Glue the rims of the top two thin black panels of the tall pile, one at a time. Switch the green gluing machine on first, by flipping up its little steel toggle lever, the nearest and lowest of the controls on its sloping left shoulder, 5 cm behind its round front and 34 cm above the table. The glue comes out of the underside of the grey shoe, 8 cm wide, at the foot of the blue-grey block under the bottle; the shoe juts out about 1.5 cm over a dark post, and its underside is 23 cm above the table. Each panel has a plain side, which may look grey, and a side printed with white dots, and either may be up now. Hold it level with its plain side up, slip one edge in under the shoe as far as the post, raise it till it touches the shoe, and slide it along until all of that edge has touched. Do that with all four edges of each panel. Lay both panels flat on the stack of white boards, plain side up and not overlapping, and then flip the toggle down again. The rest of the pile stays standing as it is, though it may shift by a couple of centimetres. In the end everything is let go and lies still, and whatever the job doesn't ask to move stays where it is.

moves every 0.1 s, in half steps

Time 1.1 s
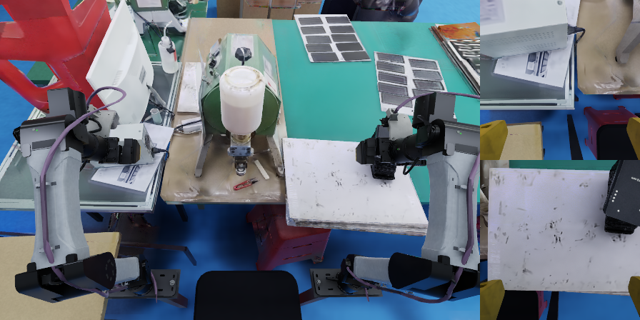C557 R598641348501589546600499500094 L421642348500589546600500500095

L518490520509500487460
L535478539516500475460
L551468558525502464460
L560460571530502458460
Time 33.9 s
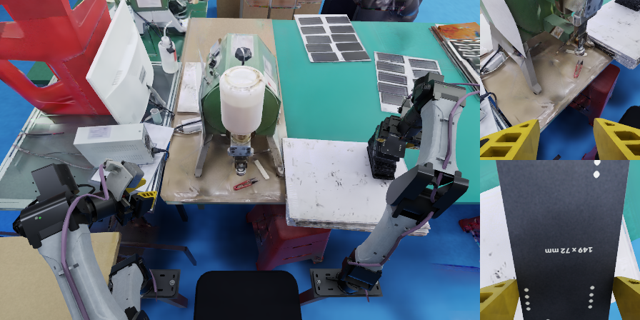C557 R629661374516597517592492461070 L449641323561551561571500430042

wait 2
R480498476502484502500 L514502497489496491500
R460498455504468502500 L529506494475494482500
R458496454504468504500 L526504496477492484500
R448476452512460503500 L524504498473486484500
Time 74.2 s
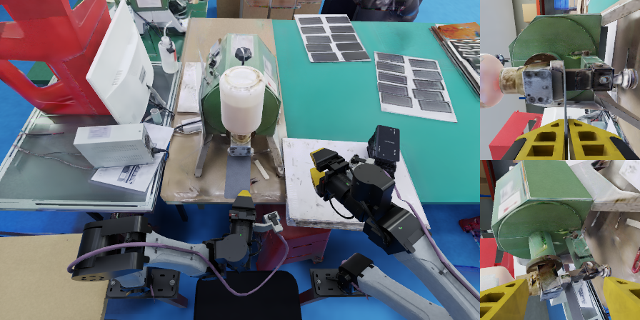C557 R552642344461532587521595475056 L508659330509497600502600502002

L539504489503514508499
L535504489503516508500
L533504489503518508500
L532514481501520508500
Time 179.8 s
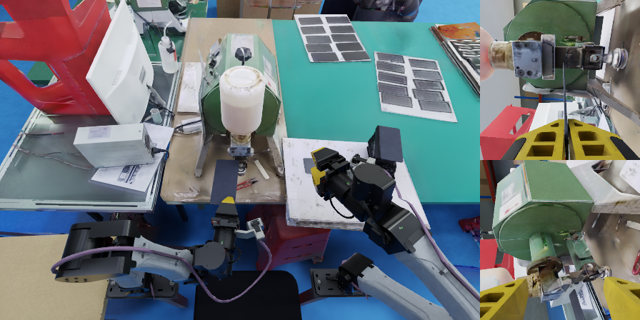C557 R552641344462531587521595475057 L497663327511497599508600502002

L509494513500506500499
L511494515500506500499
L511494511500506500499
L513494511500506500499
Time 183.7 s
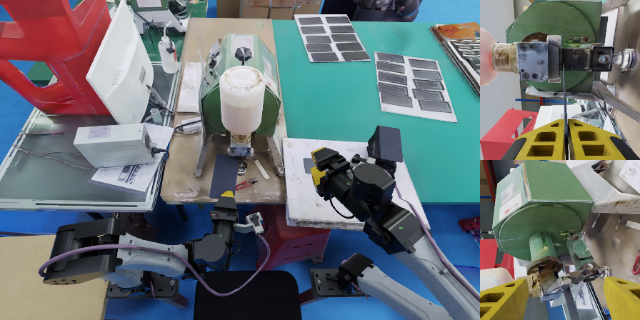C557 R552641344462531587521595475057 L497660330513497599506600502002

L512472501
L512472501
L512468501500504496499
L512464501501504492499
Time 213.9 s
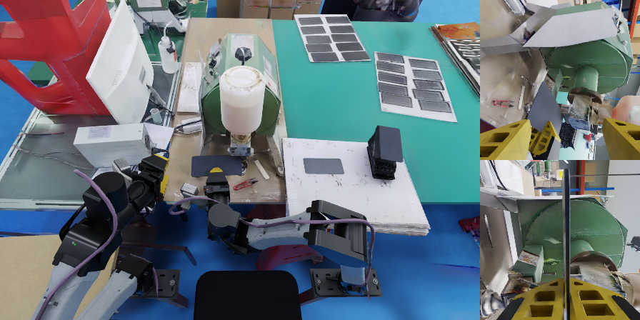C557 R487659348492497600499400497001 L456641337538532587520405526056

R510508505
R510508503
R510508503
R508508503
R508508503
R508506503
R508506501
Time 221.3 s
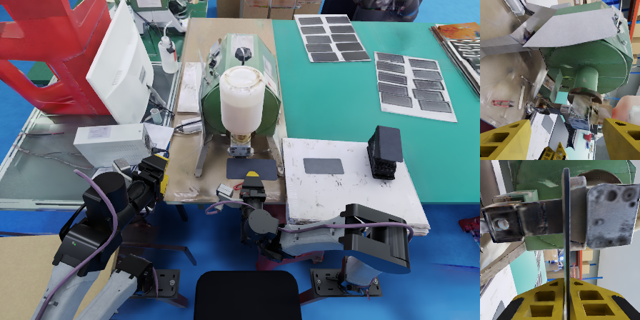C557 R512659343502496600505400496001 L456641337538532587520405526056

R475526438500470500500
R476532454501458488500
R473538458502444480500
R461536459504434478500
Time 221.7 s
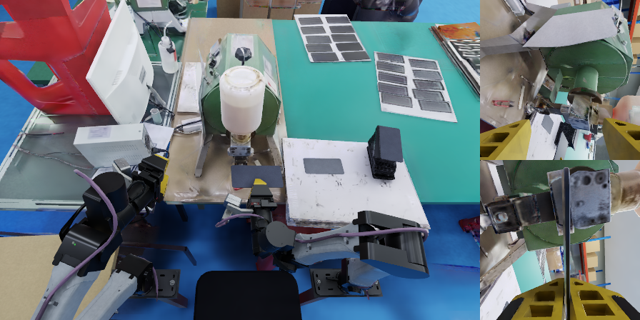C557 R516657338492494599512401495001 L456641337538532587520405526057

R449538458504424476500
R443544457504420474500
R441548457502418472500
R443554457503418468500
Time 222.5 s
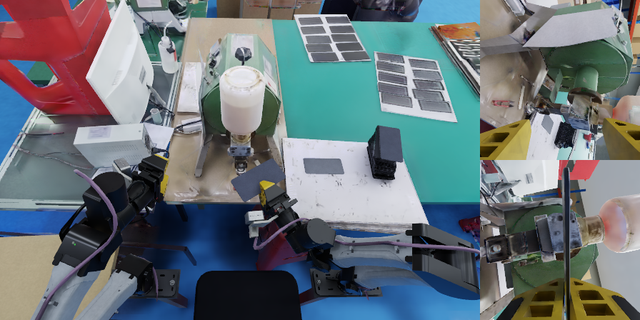C557 R518653334445482581515402489001 L456641337538532587520405526057

R439580457493426463500
R441584457491428465500
R443588457489428465500
R447590457489430465500
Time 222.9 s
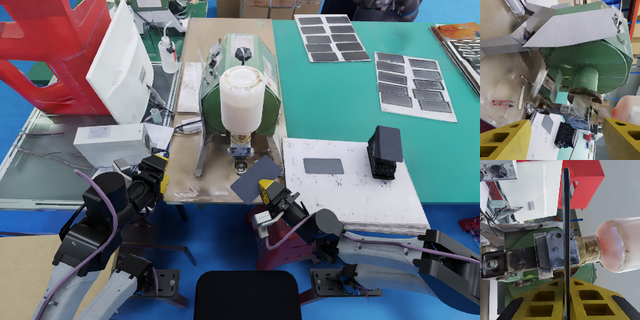C557 R517652334429480567514402486001 L456641337538532587520405526057

R451588458487430467500
R453586458487430469500
R455586458485428469500
R455586460483428468500
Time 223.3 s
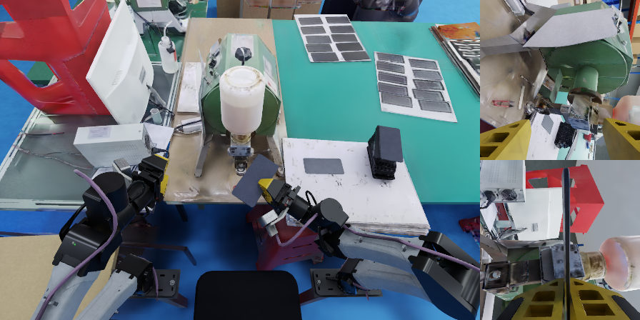C557 R516655335416483551510402485001 L456641337538532587520405526057

R457576460482428472500
R459562460484426477500
R463556463486426479500
R467556463486426479500
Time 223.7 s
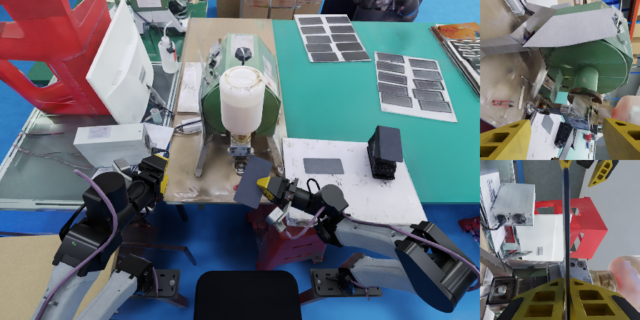C557 R515657336406487531508402485001 L456641337538532587520405526057

R470556469484432481500
R472548474481440482500
R476548472479452484500
R478546476479462484500
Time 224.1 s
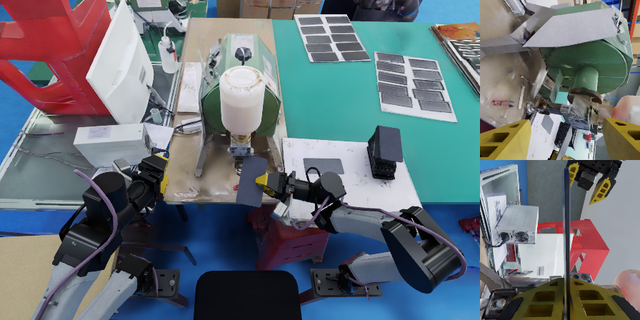C557 R515657337402490516508402485001 L456641337538532587520405526057

R480546480479468486500
R479544488479472486500
R478544494479476486500
R480544494479478486500
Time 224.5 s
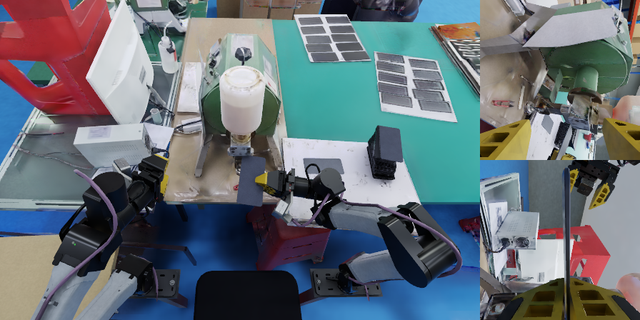C557 R514657337401490511508401485001 L456641337538532587520405526057

R481544492479480486500
R481544490481482488500
R481544488481482488500
R481544488481482488500
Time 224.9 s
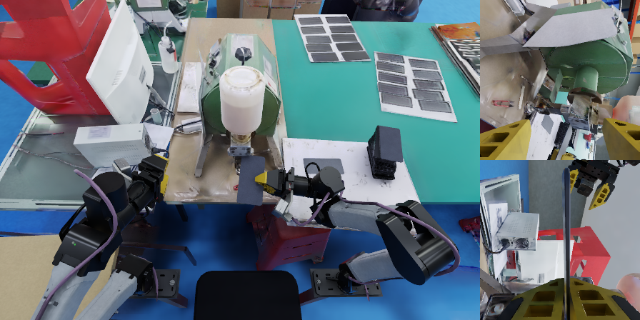C557 R514657338401490510508401485001 L456641337538532587520405526057

R481544488481482488500
R483544487479482488500
R485544487479486488500
R491538487481488488500
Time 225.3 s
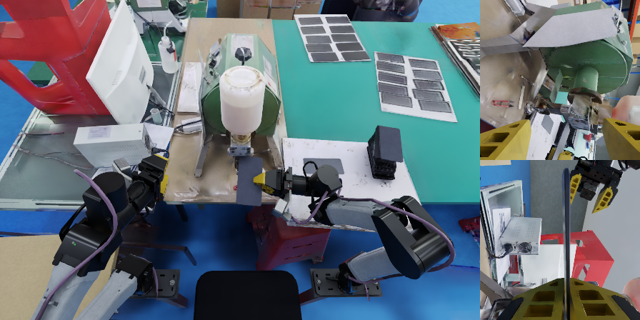C557 R513659338400492506507401487001 L456641337538532587520405526057

R493532491483492491500
R495524494487496493500
R496516496490498495500
R498508498
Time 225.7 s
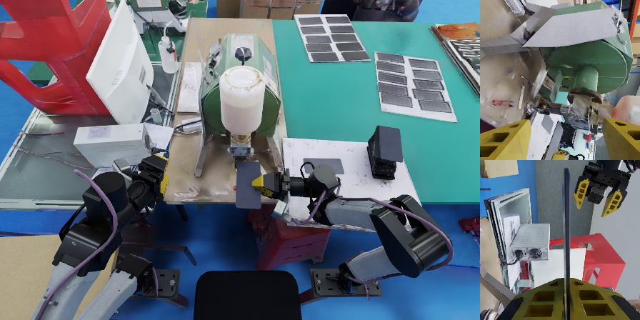C557 R512662337400496503504400494001 L456641337538532587520405526057

hold
hold
hold
R501498506
R501498512
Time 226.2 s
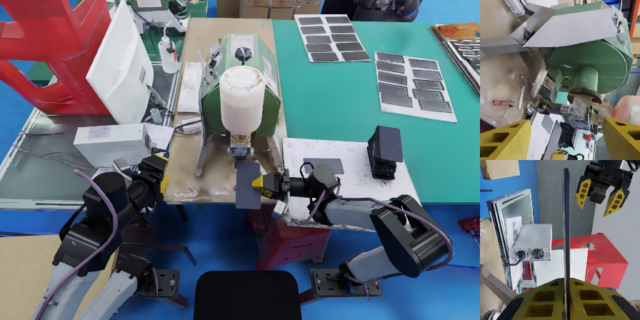C557 R512663337400496503503400495001 L456641337538532587520405526057

R501498514
R500496520
R502496520
R502496518
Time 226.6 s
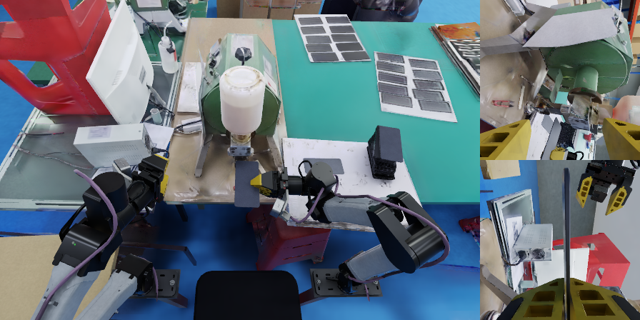C557 R511663338400497503503400496001 L456641337538532587520405526057

R504496520
R506494523
R506492523
R506492523
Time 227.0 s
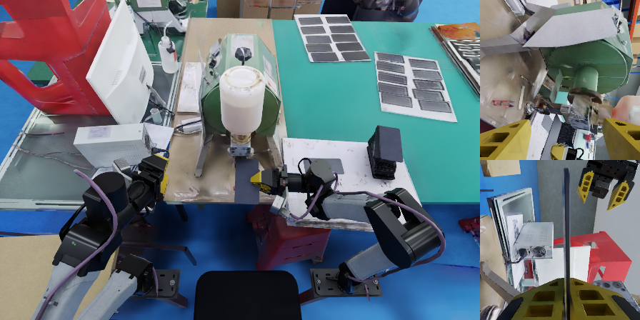C557 R511663341400497503503400496001 L456641337538532587520405526057

R504492520
R504494522
R504494524
R506494525
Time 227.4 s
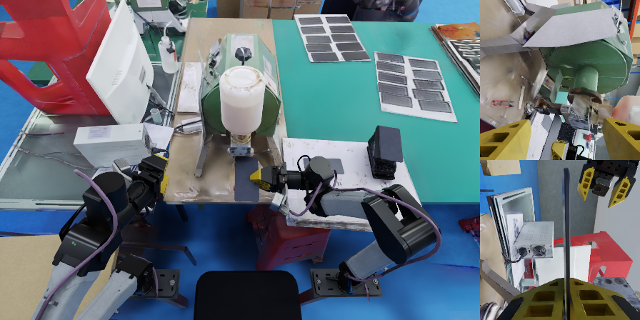C557 R511663342400497502503400497001 L456641337538532587520405526057

R506492525
R506492529506504502500
R505490535504506502500
R507490539504510502500
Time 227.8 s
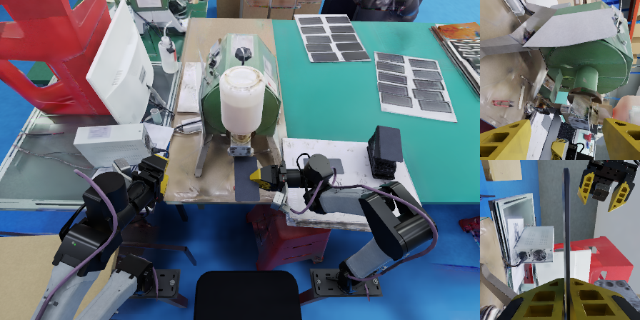C557 R511664342400497497503400496001 L456641337538532587520405526057

R500500500500500500500
R500500500500500500500
hold
R503500506
R504500502
R504500500
R502500498
R502500496
R504500496
R504500496
R502500496
R502500496
R504500496
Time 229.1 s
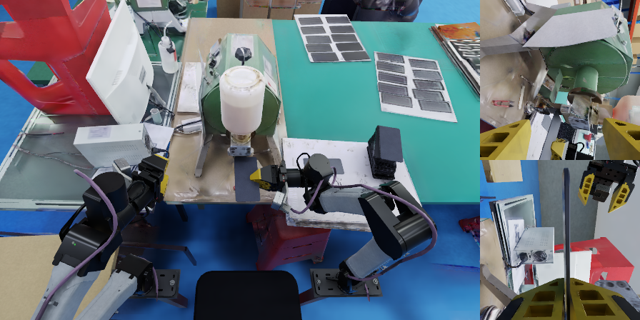C557 R511664342400497497503400497001 L456641337538532587520405526057

R502498498
hold
hold
hold
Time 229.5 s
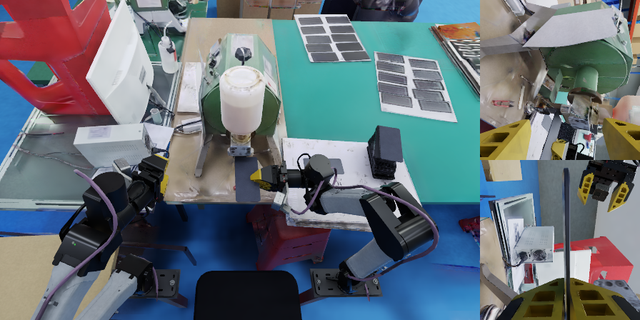C557 R511664342400497498503400497001 L456641337538532587520405526057

R504500498502506500500
R506500497504512502500
R506496497506512502500
R502488500506508502500
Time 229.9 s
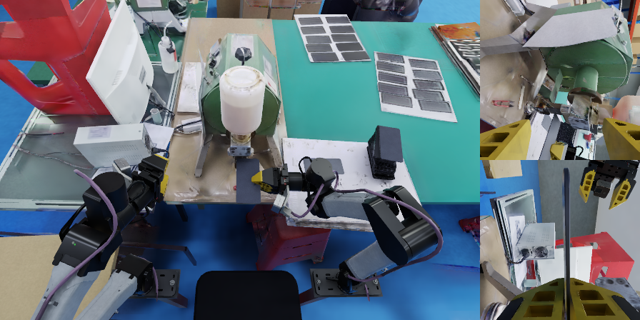C557 R512664341400497502503400497001 L456641337538532587520405526057

R500480504508506503500
R500478504506502502500
R500480504
R498482504
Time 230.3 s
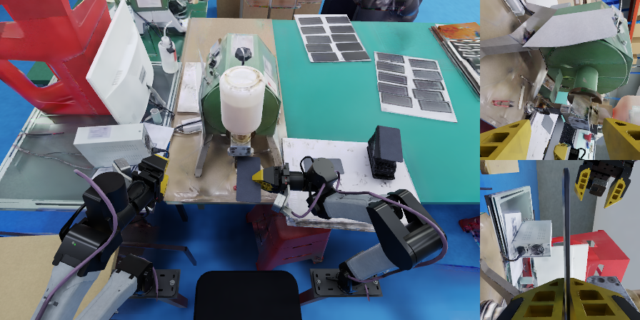C557 R513662341400497504503400496001 L456641337538532587520405526057

R498478506
R498474506
R498470506
R498470506
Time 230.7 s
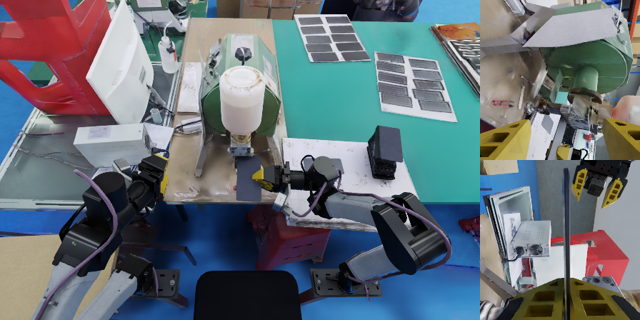C557 R513660341400497504503400497001 L456641337538532587520405526057

R497470508
R497472508
R497468508506500502500
R498464506508500503500
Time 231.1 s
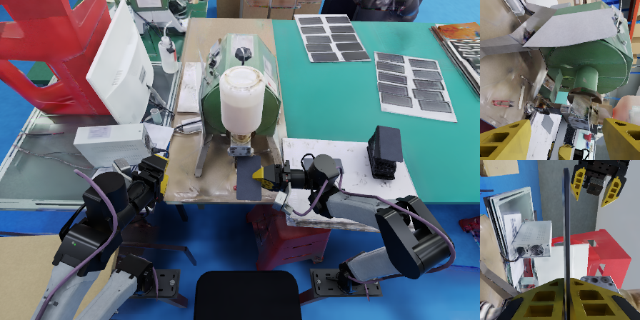C557 R513659341400498504502400499001 L456641337538532587520405526057

R498464506510500503500
R498466506512500503500
R497468508514500505500
R497470508514500505500
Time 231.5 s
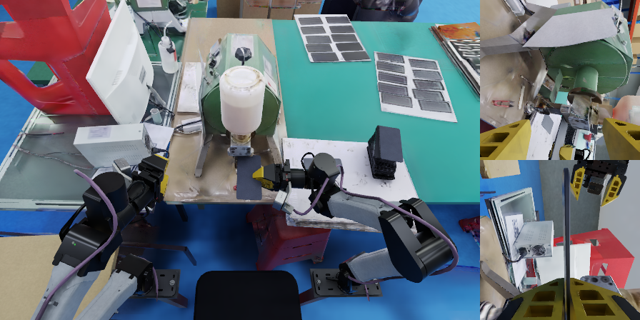C557 R513658341400499504501400501001 L456641337538532587520405526057

R497470508516500505500
R497470508516500505500
R498470506516500505500
R498470506515500507500
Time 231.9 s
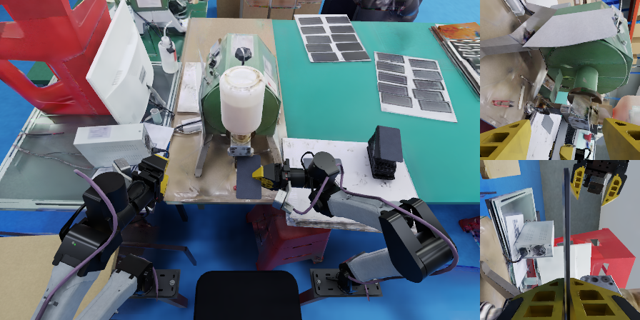C557 R512658341400500504500400502001 L456641337538532587520405526057

R500500500500500500500
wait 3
R496502502508500503500
R492504503514500505500
R482504504514500505500
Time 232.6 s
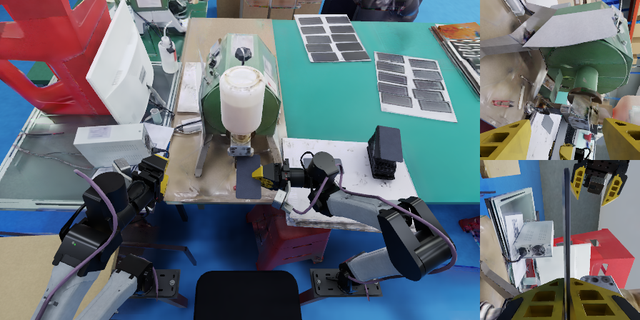C557 R512659342400499503501400500001 L456641337538532587520405526057

R474502502514500505500
R468498499510500501500
R466496499508500501500
R462496499506500499500
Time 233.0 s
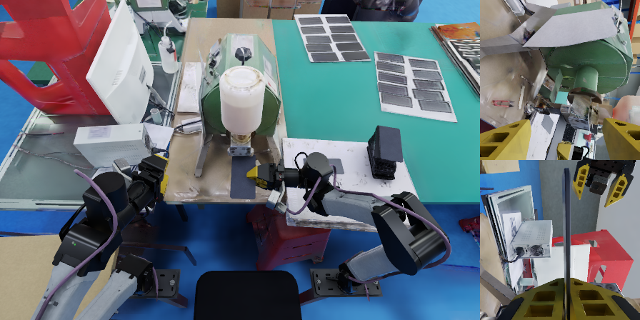C557 R508659342400499504501400497001 L456641337538532587520405526057

R460498499506500499500
R462498499506500499500
R468498499
R472498500504498498500
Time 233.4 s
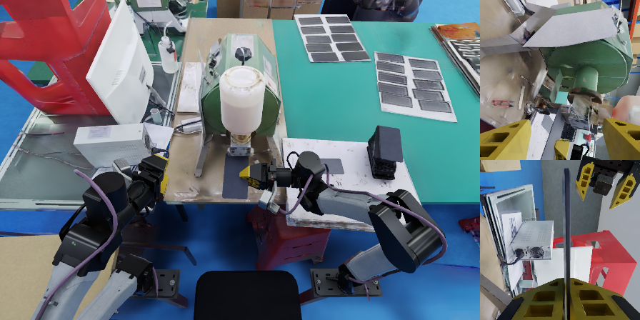C557 R503659342400500505499400497001 L456641337538532587520405526057

R480498498
R482498499
R480498498
R476500498
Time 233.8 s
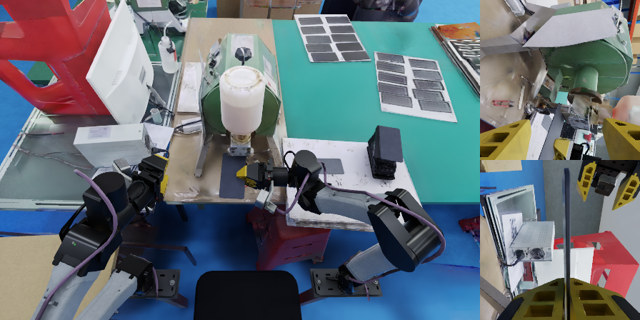C557 R501659342400501504498400497001 L456641337538532587520405526057

R476498498504498500500
R482500499
R488500497
R492500497
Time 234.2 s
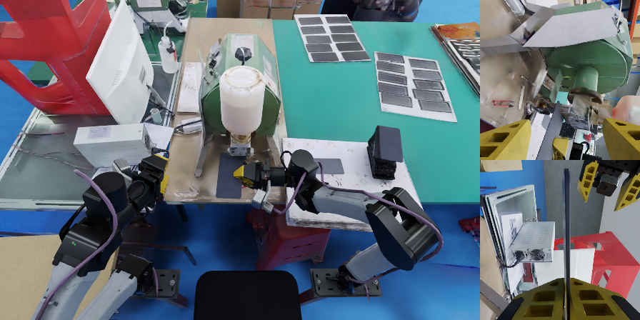C557 R499659342400502504498400497001 L456641337538532587520405526057

R492500497
R492500497
R492500497
R494500498
R498498498
hold
